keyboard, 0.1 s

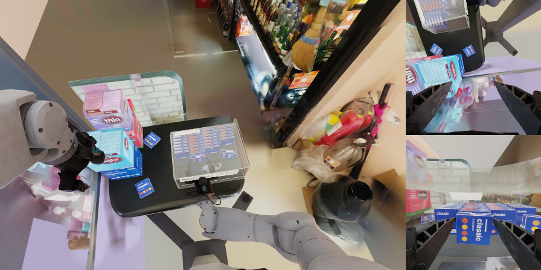R -20 789 311, -17 -5 98, 99 0 17, 68. L -311 514 170, -8 100 3, 2 3 -100, 82. Camera 868, 0 88 48, 100 0 0

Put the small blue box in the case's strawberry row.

R> x2
